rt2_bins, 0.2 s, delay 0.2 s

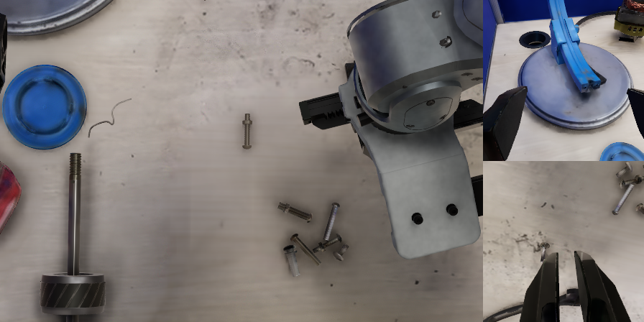R 220 -74 36, -20 -6 -98, -26 96 0, 11. L 286 223 92, 93 -22 -31, -22 -98 2, 82. Camera 172 -2 694, 5 4 -100, 5 -100 -4

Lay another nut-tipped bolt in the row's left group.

0 116 144 127 129 128 189 221 128 128 128 128 128 128 0
